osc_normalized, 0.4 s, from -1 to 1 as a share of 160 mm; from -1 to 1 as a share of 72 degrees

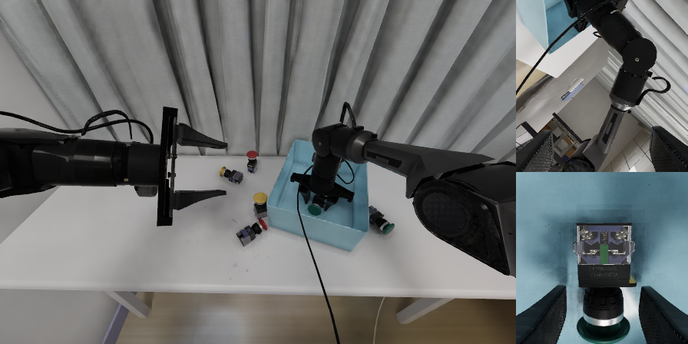R 468 -178 35, 6 -6 -100, -50 -86 2, 49. L 326 52 283, 25 -92 -29, 72 -2 69, 65. Camera 88 -8 486, 75 0 -66, -1 -100 0

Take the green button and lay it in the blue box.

[-0.010, -0.006, 0.177, 0.006, -0.041, 0.002, -0.16, 0.000, 0.000, 0.000, 0.000, 0.000, 0.000, -0.30]
